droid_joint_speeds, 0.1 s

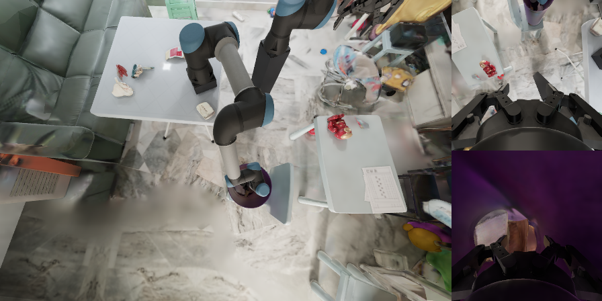R joints -186 -4 61 -130 -97 133, 671 -218 412, -30 -8 -95, -65 75 14, 85. L joints -205 -117 116 -90 -91 18, 332 240 1113, 1 -2 -100, -69 -73 1, 85. Camera 628 -359 1483, -21 8 -98, 41 91 -1

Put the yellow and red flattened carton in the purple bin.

[-0.06, -0.85, 0.68, 0.16, -0.02, -0.07, 0.00, 0.00, 0.00, 0.00, 0.00, 0.00, 0.00, 0.00]
